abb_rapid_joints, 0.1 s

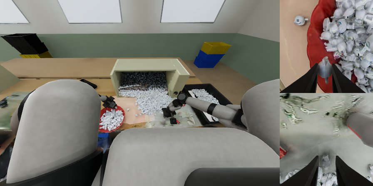R joints -23 46 -47 -94 -83 -55 -42, 395 -173 20, -2 8 -100, -9 99 8, 24. L joints -23 53 -32 -72 -31 -47 -53, 462 286 77, 1 -41 -91, -77 58 -27, 19. Torso joints 670. Base. Camera 60 59 678, 69 0 -72, 0 -100 0
T_ROB_R: MoveAbsJ [-23.3,46.2,-47.4,-93.6,-82.8,-55.2,-42.1], vmax, fine, tool0;
T_ROB_R: g_MoveTo 24.3;
T_ROB_L: MoveAbsJ [-23.5,53.1,-32.0,-72.0,-30.9,-47.5,-52.7], vmax, fine, tool0;
T_ROB_L: g_MoveTo 19.3;
Set_torso [670.4];
Set_base [0.0,0.0,0.0];

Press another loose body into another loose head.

T_ROB_R: MoveAbsJ [-23.0,45.7,-47.4,-93.0,-83.6,-55.2,-41.6], vmax, fine, tool0;
T_ROB_R: g_MoveTo 25.5;
T_ROB_L: MoveAbsJ [-23.4,51.2,-30.8,-69.2,-32.1,-49.4,-52.9], vmax, fine, tool0;
T_ROB_L: g_MoveTo 0.0;
